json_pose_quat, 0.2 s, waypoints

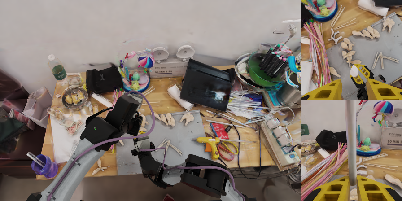R 321 82 129, 98 22 -1, 22 -98 1, 7. L 307 95 319, 56 -25 -79, -41 -91 0, 29. Camera -49 50 1061, 50 -3 -87, -6 -100 0
{"right": {"position": [0.321, 0.082, 0.129], "rotation": [0.076, -0.708, -0.081, -0.698], "gripper": 0.007}, "left": {"position": [0.307, 0.095, 0.319], "rotation": [0.069, 0.924, -0.198, 0.318], "gripper": 0.029}}

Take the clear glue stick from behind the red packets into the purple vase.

{"right": {"rotation": [0.075, -0.708, -0.082, -0.698], "gripper": 0.000}, "left": {"position": [0.321, 0.088, 0.312], "rotation": [0.069, 0.925, -0.200, 0.316], "gripper": 0.030}}
